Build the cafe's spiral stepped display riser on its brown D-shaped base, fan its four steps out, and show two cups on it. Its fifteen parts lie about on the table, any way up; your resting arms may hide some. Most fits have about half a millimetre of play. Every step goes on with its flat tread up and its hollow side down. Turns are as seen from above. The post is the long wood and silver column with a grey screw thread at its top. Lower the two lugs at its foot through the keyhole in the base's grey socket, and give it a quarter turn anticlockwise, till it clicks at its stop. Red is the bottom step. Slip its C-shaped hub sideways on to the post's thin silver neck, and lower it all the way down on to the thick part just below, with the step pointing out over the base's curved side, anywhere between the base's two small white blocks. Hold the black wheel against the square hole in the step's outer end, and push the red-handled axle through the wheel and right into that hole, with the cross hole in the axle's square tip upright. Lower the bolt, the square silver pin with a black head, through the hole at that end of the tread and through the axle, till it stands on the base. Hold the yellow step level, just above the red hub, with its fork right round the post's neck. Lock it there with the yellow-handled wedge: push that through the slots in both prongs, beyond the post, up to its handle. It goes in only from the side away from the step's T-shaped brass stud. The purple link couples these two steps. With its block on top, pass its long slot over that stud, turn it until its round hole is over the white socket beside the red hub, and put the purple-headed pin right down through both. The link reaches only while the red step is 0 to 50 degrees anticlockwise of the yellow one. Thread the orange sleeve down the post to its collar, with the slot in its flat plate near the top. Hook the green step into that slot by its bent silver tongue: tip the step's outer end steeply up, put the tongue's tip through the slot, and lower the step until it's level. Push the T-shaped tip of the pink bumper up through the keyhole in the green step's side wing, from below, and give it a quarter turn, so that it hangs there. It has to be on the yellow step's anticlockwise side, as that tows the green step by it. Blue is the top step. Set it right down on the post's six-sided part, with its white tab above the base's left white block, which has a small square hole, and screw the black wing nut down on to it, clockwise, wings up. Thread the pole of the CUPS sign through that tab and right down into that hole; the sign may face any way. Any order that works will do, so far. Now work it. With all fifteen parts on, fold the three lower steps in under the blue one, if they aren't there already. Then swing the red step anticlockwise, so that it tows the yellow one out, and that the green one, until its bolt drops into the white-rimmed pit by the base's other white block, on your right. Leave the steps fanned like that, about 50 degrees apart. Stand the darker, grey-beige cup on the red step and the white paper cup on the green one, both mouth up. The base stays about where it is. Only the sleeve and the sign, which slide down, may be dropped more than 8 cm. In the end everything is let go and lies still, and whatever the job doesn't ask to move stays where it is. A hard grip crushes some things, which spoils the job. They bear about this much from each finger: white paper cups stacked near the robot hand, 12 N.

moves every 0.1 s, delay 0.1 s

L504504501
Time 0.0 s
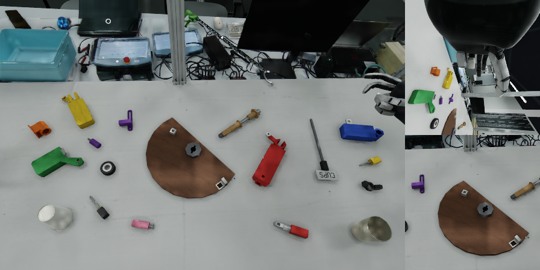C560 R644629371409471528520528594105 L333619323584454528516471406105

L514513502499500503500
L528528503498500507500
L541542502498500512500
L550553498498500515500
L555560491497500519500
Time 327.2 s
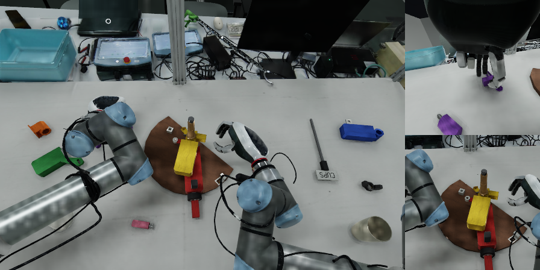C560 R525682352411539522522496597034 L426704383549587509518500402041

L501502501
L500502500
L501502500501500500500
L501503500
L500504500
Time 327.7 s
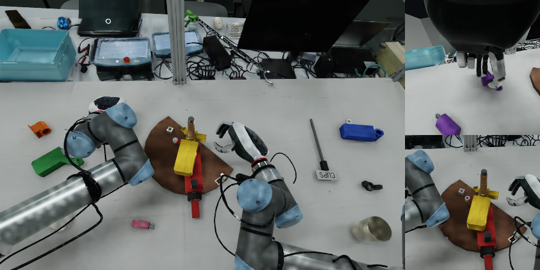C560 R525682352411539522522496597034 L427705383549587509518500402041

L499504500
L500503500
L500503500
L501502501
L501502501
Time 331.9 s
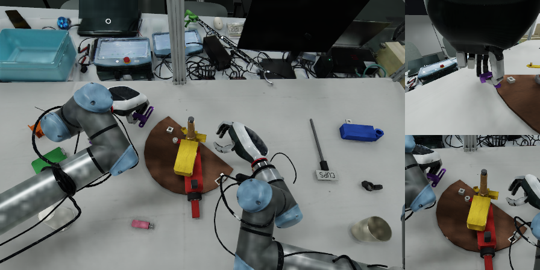C560 R525682352411539522522496597034 L447690379547587483467500406017

L513493499500512500490
L511493499500510500490
L511493499500510500490
L512493499501511500490
L514491500500512500490
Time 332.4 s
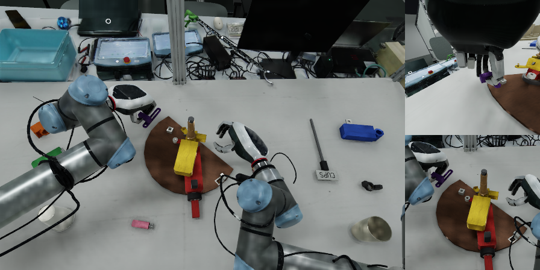C560 R525682352411539522522496597034 L454688377543587475451499413017

L512493500500510500490
L512493500500510500490
L512493499501511500490
L513492499500512500490
L511493499500511500490
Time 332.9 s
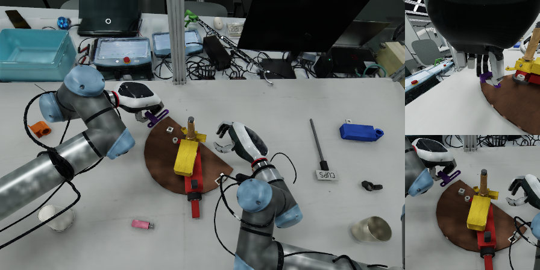C560 R525682352411539522522496597034 L460685376538587468437500423017

L511493500500510501490
L512493499501511501490
L513492499500511500490
L512493499500511500490
L511493500500510500490
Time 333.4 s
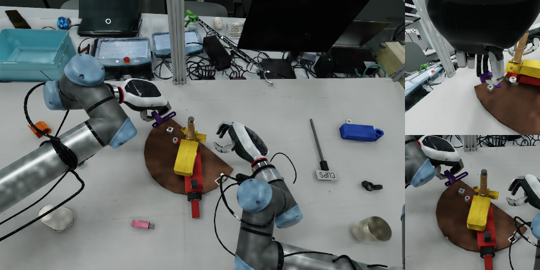C560 R525682352411539522522496597034 L467683375532587461424499435017

L512492500501511500490
L513492500500511500490
L512493500500510500490
L512493500500510501490
L512492499501511500490
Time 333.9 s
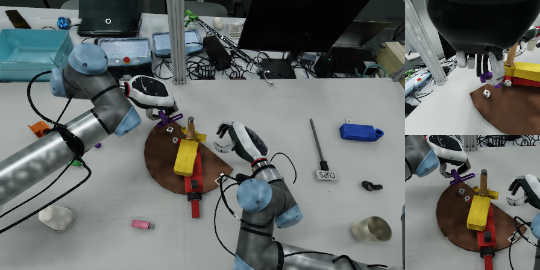C560 R525682352411539522522496597034 L473681373525586456414499448017

L513492499501512500490
L512492499500511500490
L510495500500510500490
L509495501500509500490
L508497501501508500490
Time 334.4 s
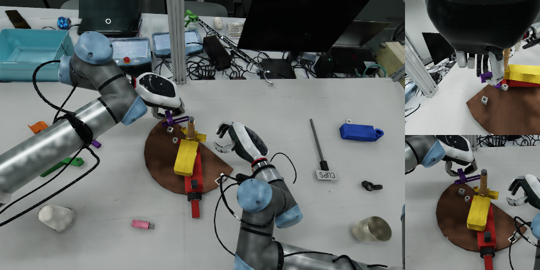C560 R525682352411539522522496597034 L479678372517586453407499464017

L508497501500507501490
L507497500500506500490
L506497501500506500490
L503499501501504500490
L500502502
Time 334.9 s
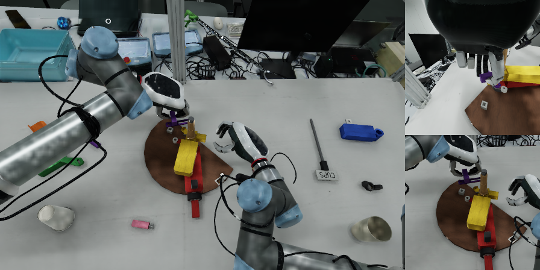C560 R525682352411539522522496597034 L483678371512586451404498474017

L499504502
L499505501
L500506501
L501504500
L500504500
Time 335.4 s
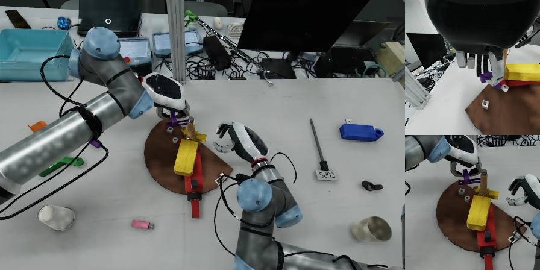C560 R525682352411539522522496597034 L483680372511587451403498475017

L500503500
L500503500
L499504500
L500504500
L500504500
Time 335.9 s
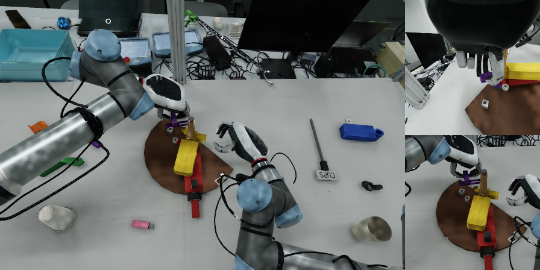C560 R525682352411539522522496597034 L483681372511587451403498475017

L500504500
L500502500
L500503500
L500503500
L500504500
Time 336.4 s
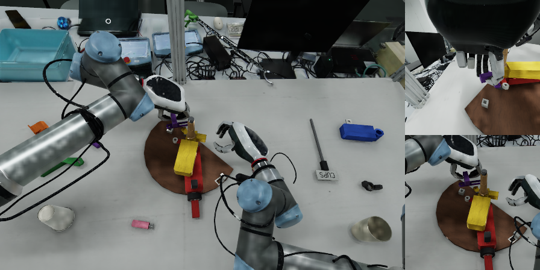C560 R525682352411539522522496597034 L483682372511587451403498475017

L500503500
L500502500
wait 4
L500501500
L500502499
L500503499499500500490
L500503499
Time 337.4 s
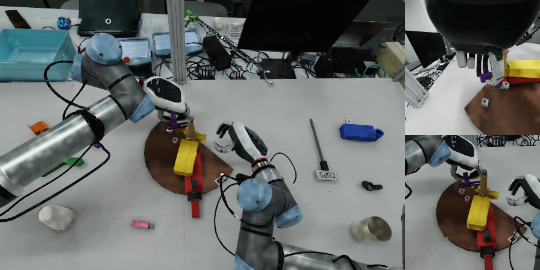C560 R525682352411539522522496597034 L483684372511587452403498475017

L499503499
L500502499
L500503498499500500490
L500503498
L499503498
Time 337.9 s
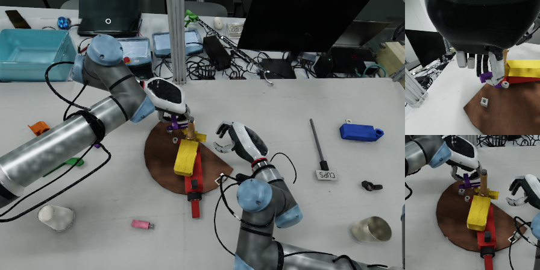C560 R525682352411539522522496597034 L483685371511586451403498475017

L500502499499499501490
L500503499
L499503499
L500502499
L499503500
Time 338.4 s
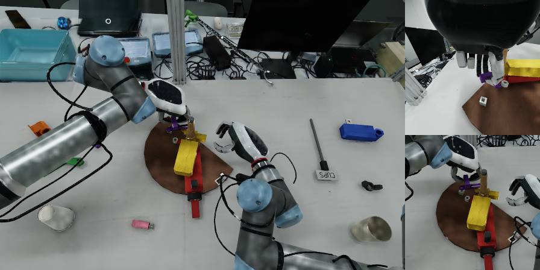C560 R525682352411539522522496597034 L483686371511586450404497474017

L499503500
L499503500
L500503500
L499503500
L499503500
L500502500
